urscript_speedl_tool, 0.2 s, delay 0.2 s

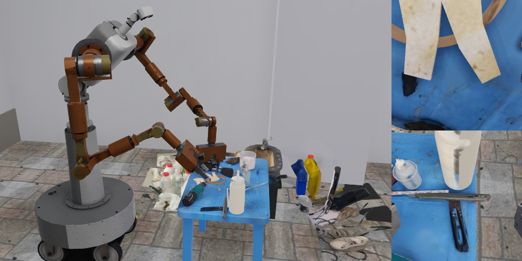R 42 724 1451, 70 71 -7, -10 0 -100, 69. L 74 880 1775, -5 100 -2, -93 -5 -38, 77. Camera 910, 0 34 94, 100 0 0

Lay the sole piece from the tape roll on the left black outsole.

speedl(in_tool([0.000, 0.000, 0.000, 0.00, 0.00, 0.00]), a=5) # right
rq_move(44) # right
speedl(in_tool([0.006, 0.005, 0.002, 0.00, 0.00, 0.00]), a=5) # left
rq_move(111) # left
